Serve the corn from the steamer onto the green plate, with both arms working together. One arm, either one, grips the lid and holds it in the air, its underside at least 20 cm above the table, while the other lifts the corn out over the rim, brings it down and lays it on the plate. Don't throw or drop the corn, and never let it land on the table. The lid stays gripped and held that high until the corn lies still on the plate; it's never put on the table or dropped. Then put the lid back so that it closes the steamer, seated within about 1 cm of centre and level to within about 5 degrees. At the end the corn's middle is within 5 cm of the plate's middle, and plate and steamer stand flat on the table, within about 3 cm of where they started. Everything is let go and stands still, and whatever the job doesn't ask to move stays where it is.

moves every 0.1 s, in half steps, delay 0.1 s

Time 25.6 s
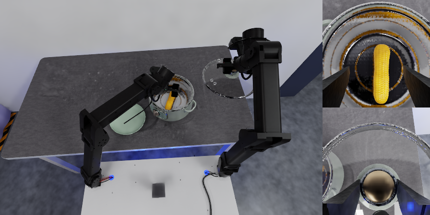C559 R573642380502585552600500497046 L504678383523581554596491473070

R500480506510500501490 L516522507489506509500
R502480506510500501490 L516526507487504509500
R502480506510500501490 L512528503487504509500
R502480506510500501490 L510522503489504509500
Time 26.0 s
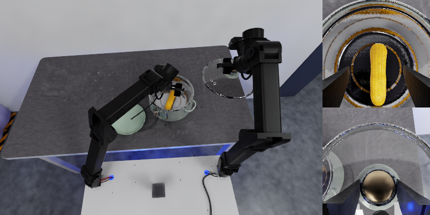C559 R573642380502585552600500497046 L508680384521584549595493471070

R502480506510500501490 L510522505491504507500
R502480506510500501490 L508524503491504507500
R500480506510500499490 L510524503491504507500
R500480506510500499490 L506520502493504508500
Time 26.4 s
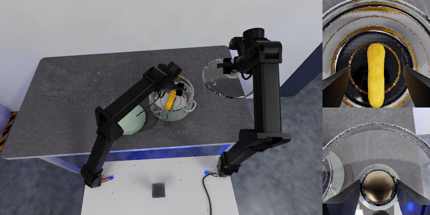C559 R573642380501585552600500497046 L510682385520587545595494470070

R500480506510500501490 L502516498494502506500
R500480506510502501490 L500514498
R502482506510502499490 L500514498
R502482506510502501490 L500514498
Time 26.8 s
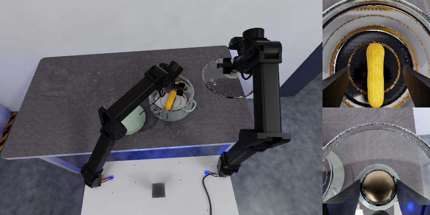C559 R573642380501585552600500497046 L510682385519588544595495469070

R502482506510500501490 L500514500
R502482504508500501490 L500514500
R500482504508502501490 L500514500
R500484504508502501490 L500514500
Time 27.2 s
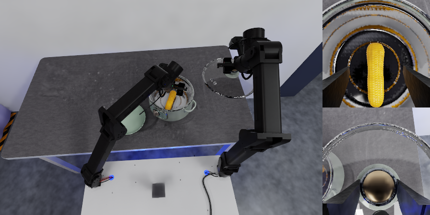C559 R573642380501585553600500497046 L510682385519588544595495469070

R500486504508502501490 L500514500
R500486504508500501490 L500512500
R500486504508500501490 L500510500
R500484504508500499490 L500510500
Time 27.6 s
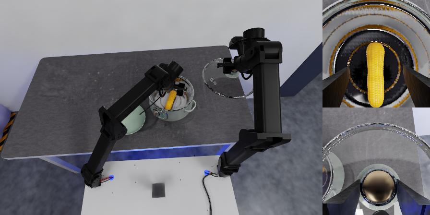C559 R573642380501585553600500497046 L510683385518588543595495469070

R500482504508500499490 L500510500
R500484504508500501490 L500510500
R500484504508500501490 L500510500
R502484504508502501490 L500506500
R502484504508502499490
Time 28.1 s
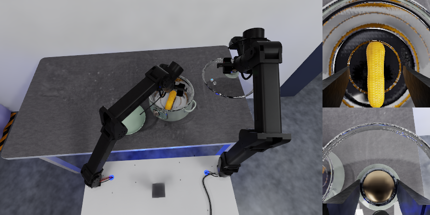C559 R573642380501585553600500497046 L510684385518589543595496469070

R502484504508502499490
R502484504508500501490
R500484504508500501490
R502484504508502501490
R500484504508502501490
R500484504508500501490
R500484504508500501490
R500484504508500501490
R500484504508500501490 L502518502498500502490
R502484504508500501490 L504534504496500504490
R502486504508502499490 L506552506494500506494
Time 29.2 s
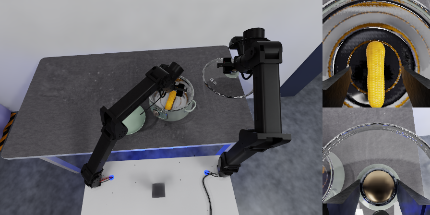C559 R573641380501585553600500497046 L510685386517589542595496469064

R502488504 L505560508494500506500
R500492504 L505560510494500504500
R500494502 L505556512496500504500
R500494502 L503550510
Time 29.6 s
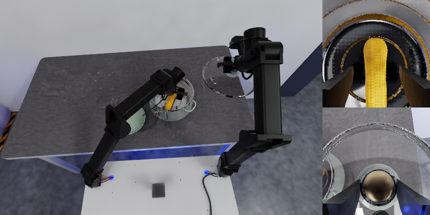C559 R573640380501584555600500498046 L511697387514592538595498469060

R502494502 L503544508
R502494502 L503532508
R502494502 L503522510
R502494502 L502514506502500498460
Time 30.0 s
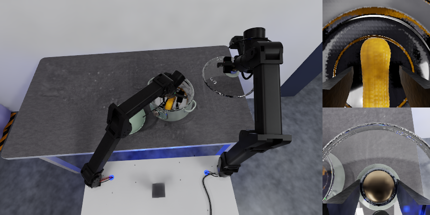C559 R573640380501584555600500498046 L512704388513592537595499469060

R502494502 L500506504500500498460
R500496502 L500500500500500500460
L500494502502500500465
L500496502502500500466
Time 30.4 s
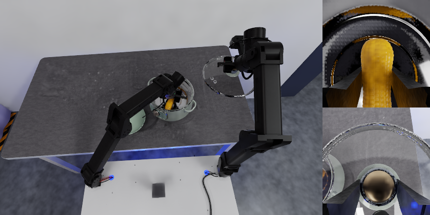C559 R573640380502583556600500497046 L512706388513592537595499469035

L500496502502500500466
L500498500
L500476502
L500454502
L500422504509500493490
L498408502515498489490
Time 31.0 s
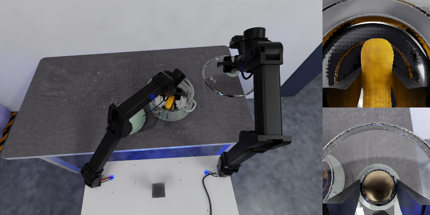C559 R573640381502583556600500497046 L513700389515591538595498468034

L492390501523498481490
L484378503530498476490
L466404500521494483490
L448436495509490493490
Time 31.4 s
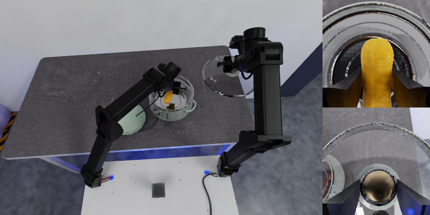C559 R573640381502583556600500497046 L510681388525584549594491468034

L435474486498486502490
L429490479496486504490
L427492477496486504490
L429492479496486502490
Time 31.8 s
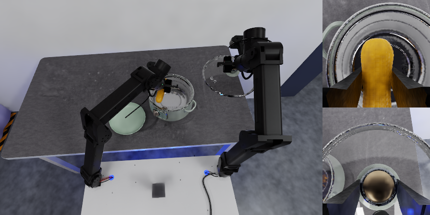C559 R573640381502583556600500497046 L498676385521584549596492474034

L429492481496486502490
L429494479496486504490
L429494477496486504490
L427494475496486504490
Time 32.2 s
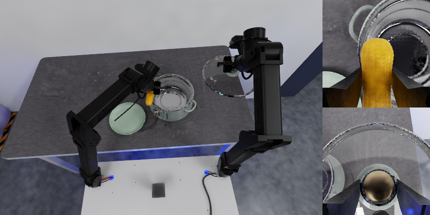C559 R573640381502583556600500497046 L485676381515587547598493482034

L427494477496486504490
L427494477496486504490
L427498477496486504490
L427500475496486504490
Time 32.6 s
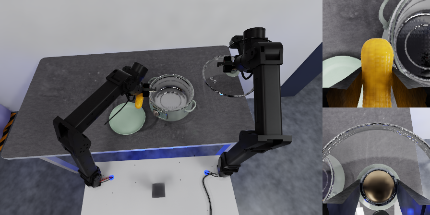C559 R573640381502583556600500497046 L471676377509589545599495490034

L431506475496486504490
L433512476496486504490
L437526480496488504490
L443536482496488504490
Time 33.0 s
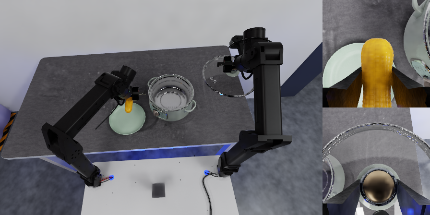C559 R573640381502583556600500497046 L458679372503591541600497499034

L459548487500494502490
L470554492
L484558499
L492558501
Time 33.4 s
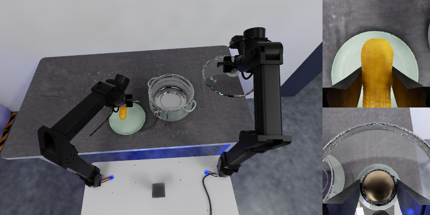C559 R573640381502583556600500497046 L450690369499593538600500503034

L498554504506500496490
L502544506506500496490
L502534506
L502518506
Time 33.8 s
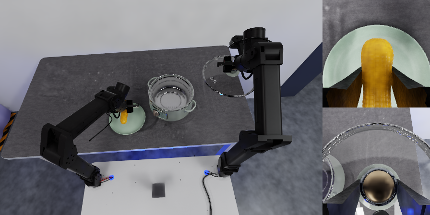C559 R573640381502583556600500497046 L449701368500592539600499503034

L502516504
L500518504
L500520500
L500514502
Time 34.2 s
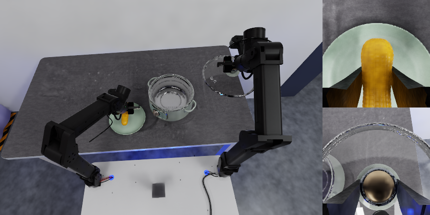C559 R573640381502583556600500497046 L449706369500592539600499503034

L500512502
L500512502
L500512500
L500512502
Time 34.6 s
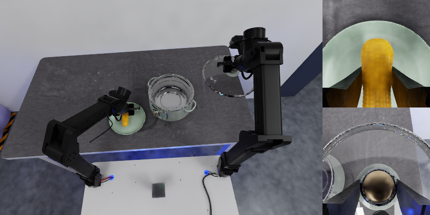C559 R573640381502583556600500497046 L449709369500592540600499503034

L500506502
hold
hold
hold
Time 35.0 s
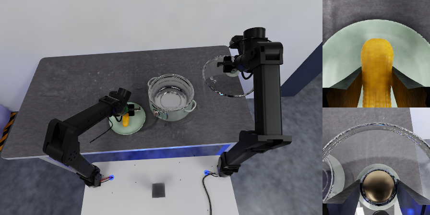C559 R573640381502583556600500497046 L449710369500592540600498503034

hold
hold
hold
hold
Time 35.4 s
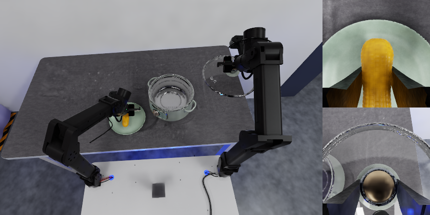C559 R573640381502583556600500497046 L449710369500592540600498503034

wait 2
L500510500
L500520500
L500526500
L500528500
